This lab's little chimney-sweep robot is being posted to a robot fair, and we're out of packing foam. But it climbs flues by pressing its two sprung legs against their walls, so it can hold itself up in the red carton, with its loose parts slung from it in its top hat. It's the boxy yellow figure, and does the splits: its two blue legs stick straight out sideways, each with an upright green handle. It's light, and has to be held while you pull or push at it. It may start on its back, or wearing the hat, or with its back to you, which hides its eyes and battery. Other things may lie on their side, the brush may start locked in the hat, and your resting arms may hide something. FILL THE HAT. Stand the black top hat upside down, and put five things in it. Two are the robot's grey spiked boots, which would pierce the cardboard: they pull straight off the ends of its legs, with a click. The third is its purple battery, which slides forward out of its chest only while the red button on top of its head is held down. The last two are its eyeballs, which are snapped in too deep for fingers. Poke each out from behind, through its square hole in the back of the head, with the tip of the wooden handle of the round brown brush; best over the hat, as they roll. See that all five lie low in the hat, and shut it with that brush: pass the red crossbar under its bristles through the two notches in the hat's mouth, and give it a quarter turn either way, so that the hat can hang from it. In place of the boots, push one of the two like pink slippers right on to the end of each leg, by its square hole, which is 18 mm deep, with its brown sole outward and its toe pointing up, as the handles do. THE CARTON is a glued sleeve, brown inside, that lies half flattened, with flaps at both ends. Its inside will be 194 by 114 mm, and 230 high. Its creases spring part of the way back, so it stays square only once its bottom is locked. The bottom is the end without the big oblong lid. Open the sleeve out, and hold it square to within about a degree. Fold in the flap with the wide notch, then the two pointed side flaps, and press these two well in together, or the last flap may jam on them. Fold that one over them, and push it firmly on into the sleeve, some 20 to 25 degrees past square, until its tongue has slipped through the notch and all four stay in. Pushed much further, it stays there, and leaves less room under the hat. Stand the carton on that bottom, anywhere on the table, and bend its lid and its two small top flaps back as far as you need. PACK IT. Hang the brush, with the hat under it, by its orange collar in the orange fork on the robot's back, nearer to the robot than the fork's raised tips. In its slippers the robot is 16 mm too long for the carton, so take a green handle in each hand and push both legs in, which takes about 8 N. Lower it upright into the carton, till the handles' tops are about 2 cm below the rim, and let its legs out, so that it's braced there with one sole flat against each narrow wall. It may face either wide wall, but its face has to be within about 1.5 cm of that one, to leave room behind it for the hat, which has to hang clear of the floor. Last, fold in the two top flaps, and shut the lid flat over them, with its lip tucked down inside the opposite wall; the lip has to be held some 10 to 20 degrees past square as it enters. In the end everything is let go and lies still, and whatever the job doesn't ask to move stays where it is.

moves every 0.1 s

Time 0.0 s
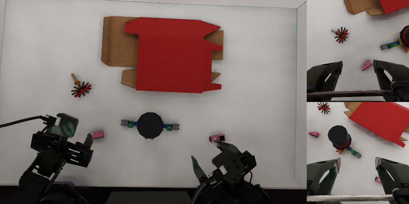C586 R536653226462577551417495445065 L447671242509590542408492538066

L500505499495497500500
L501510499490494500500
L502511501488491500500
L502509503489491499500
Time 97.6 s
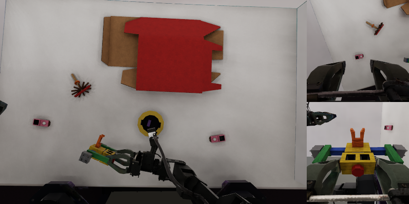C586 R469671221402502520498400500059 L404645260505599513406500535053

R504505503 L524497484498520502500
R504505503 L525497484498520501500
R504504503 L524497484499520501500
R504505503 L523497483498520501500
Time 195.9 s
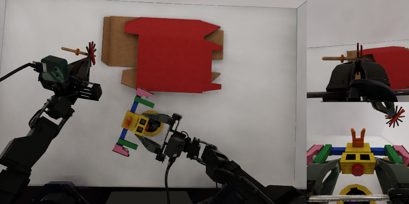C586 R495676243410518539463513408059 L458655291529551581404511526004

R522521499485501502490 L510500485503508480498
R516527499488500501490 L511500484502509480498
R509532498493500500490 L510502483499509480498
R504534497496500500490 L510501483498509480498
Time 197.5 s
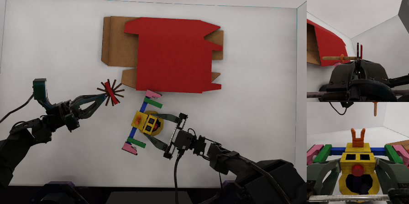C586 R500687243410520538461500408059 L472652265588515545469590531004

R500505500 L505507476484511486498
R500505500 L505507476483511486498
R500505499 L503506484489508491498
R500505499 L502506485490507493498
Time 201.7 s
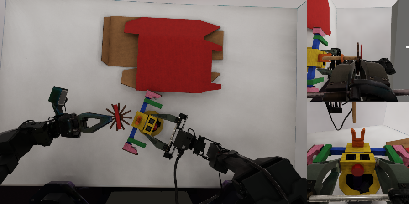C586 R500689242410521538462500408059 L477654250598500519500600499004

R501509501 L527503487
R501508503 L530500485
R500509503 L533500486
R500507502 L527500488
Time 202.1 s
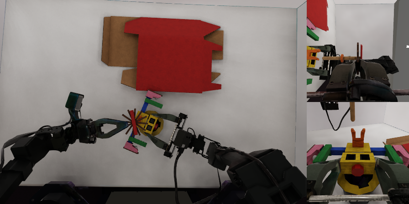C586 R501692243410521538461500408059 L488654245598500518501600499004

R499504501 L526502487
L523504489
L519504490
R499498501 L511511492
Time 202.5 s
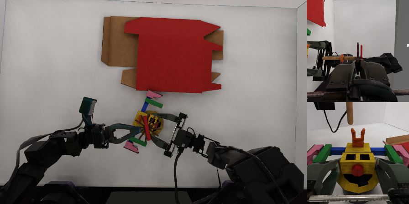C586 R501693243410521538461500408059 L496655242598499518501600500004

L504517496
L502520497
L502515496
L501513495
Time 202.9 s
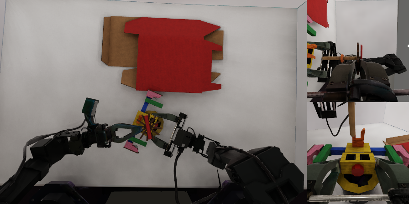C586 R501693243410521538461500408059 L496659243598499519501600500004

L501512495
R499498501 L501512495
L501511496
L501511496
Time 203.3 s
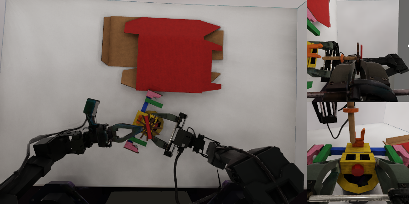C586 R501693243410521538461500408059 L496662243598500519500600500004

L501511495
L501509496
L500506496
L501504496
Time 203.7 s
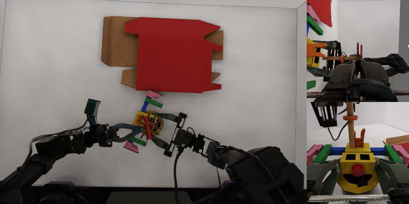C586 R501693243410521538461500408059 L496664243598500519500600499004

L501504496
L501503496
L501503496
L501503496
L501503496
L501502496
L501503496
L500503496
L501503496
L501502496
L501503496
L501503496
L501503496
L501503496
L501503496
L501502496
L501502496
L501501497
L500502497
L500502497
L500501498
L500502497
L500501498
L500502497
L500501498
L500503496
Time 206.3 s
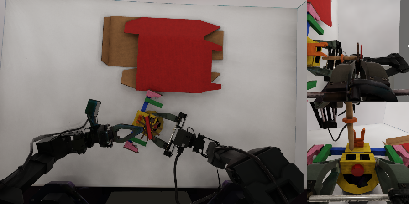C586 R501693243410520538461500408059 L496664242598500518501600500004

L500504494
L500504494
L500503495
L501502497
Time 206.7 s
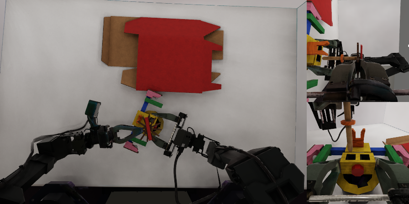C586 R501693243410520538461500408059 L496665241598500518501600500004

L501502497
L500501497
L500501498
L500501497
L500501497
L500501498
L500501497
L500501497
L500501498
L500501497
L500501497
L500501497
L500501497
L500501497
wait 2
L500503500
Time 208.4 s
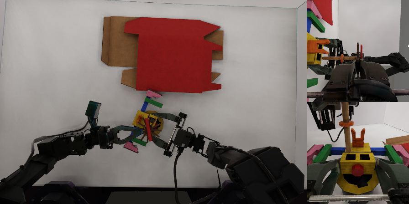C586 R501693243410520538461500408059 L496665241598500518501600499004

L500506501
L500507501
L500507501
L500507502
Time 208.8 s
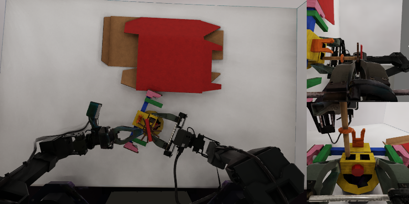C586 R501693243410521538461500408059 L496668240598500518500600499004

L500507502
L500507502
L500509502
L500508502
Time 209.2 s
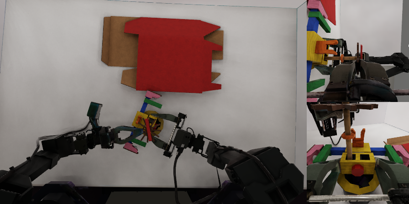C586 R500693243409521537462500407059 L496670241598500518501600499004

R502500501 L500508502
R502500502 L500508502
L500507502
L500507502
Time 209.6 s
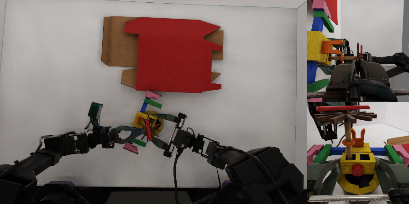C586 R500693243409521537462500407059 L496672240598499518501600499004

L500508502
R502501501 L500508502
R501500501 L500505502
L500502502
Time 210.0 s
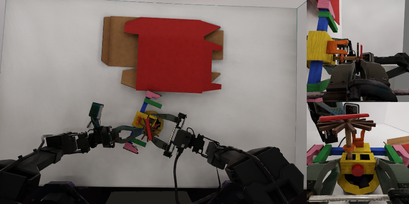C586 R500693243409520537462500407059 L496675241598500518501600499004

L500501502
L500501502
L500500502
L500500502
L500500503
L500500502
L500500502
hold
L500500502
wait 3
L500489501
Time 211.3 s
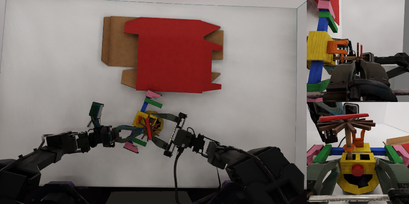C586 R500693243410520538462500408059 L496674241598500518501600499004

L500478501
L500470501
R498500498 L500469502
R498500497 L502479505
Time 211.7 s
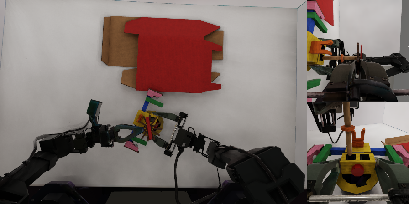C586 R501693244410520539461500408059 L497666242598500518501600499004

R498500497 L503489508
R498500497 L504495509
R498499498 L504495511
R498500497 L504496509
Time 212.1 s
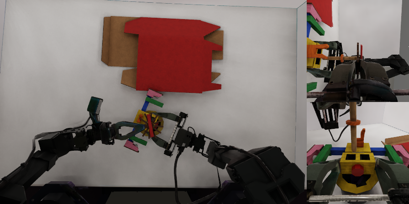C586 R501693244410520539461500408059 L498665244598500518500600499004

R498500497 L503498508
R498500497 L504500508
R498500497 L504501509
R498500497 L503501508
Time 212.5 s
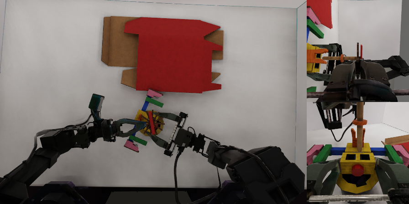C586 R501693244410521539461500408059 L499665246598500518500600499004

R498499498 L502500506
R498499498 L501500504
R498499498 L501499503
R498499498 L501499503
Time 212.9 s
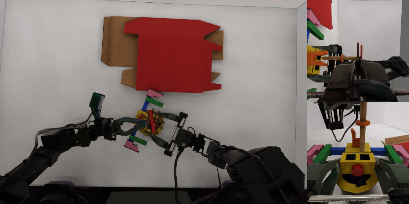C586 R501693244410521539461500408059 L499665247598500518500600499004

R498499499 L500499503
R498499499
R498499498
R498500498
R498499498
R498500498
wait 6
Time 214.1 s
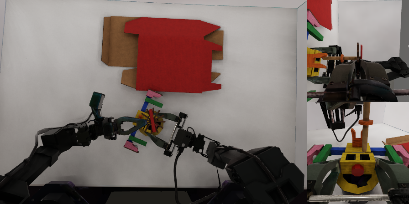C586 R501693243410521538461500408059 L499665247598500518500600499004

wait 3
L500503500
L500505501
L500504500
L500504500
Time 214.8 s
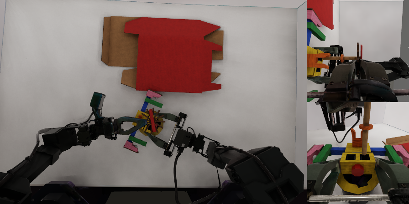C586 R501693243410521538461500408059 L499667247598500518500600498004

L500505500
L500505500
L500506500
L500506500
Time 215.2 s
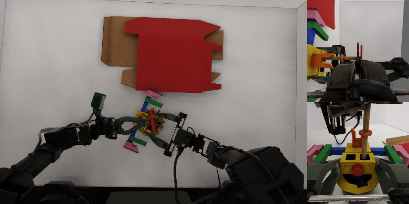C586 R501693243410520538461500408059 L499669247598500518500600498004

L500505501
L500505500
L500506500
L500505500
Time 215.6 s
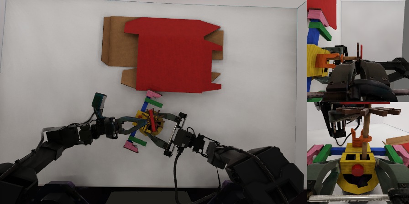C586 R501693243410520538461500408059 L499671247598500518500600498004

L500505500
L500506500
L500505500
L500507500
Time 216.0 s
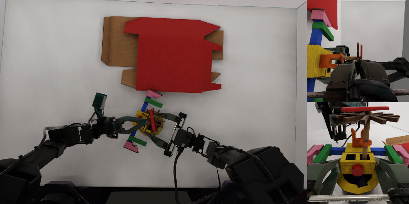C586 R501693243410521538461500408059 L499673247598500518501600498004

L499508499
L499507499
L500503499
hold
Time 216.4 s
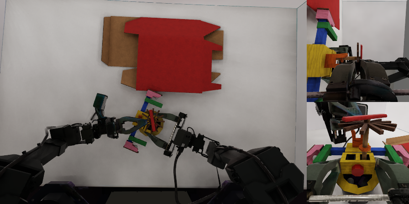C586 R501693243410521538461500408059 L499675247598500518501600498004

hold
hold
hold
L500487500
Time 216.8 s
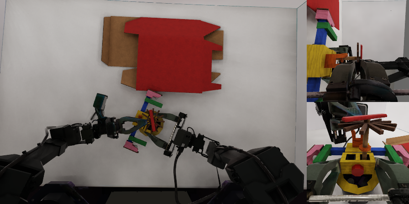C586 R501693243410521538461500408059 L499675247598500518500600498004

L500474501
L500463500
L499461498
L486468502
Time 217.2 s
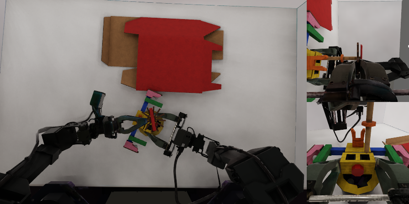C586 R501693243410520538461500408059 L499664248598499517501600499004

L473476506
L475486506
L472490507
L469491506
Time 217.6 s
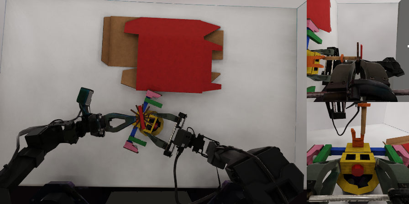C586 R500693243409520537462501407059 L491660249599500516500600498004

L462491510
R504493502 L455489518502498501498
R506487502 L451489521502496501498
R504482500 L458489514
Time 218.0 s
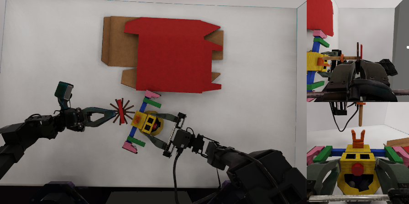C586 R500691243409520537462501407059 L476658254598500518500600498004

R504480497 L477491507524500504498
R503479495498501499490 L491494503546501508498
R503480493496502498490 L499495501558501510498
R502483491495503497490 L500495501560501510498
